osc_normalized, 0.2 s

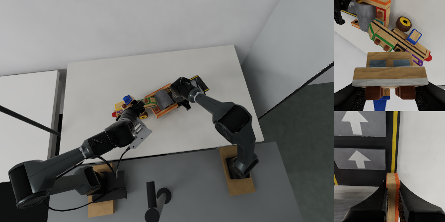R 338 -90 33, 2 2 -100, -89 -46 -3, 15. L 242 119 230, 64 0 -76, -51 75 -43, 63. Camera -46 -5 908, 37 -2 -93, -9 -100 -2

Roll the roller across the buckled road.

[0.000, 0.000, 0.000, 0.000, 0.000, 0.000, 1.00, 0.049, -0.015, -0.016, 0.082, -0.032, -0.045, 0.54]
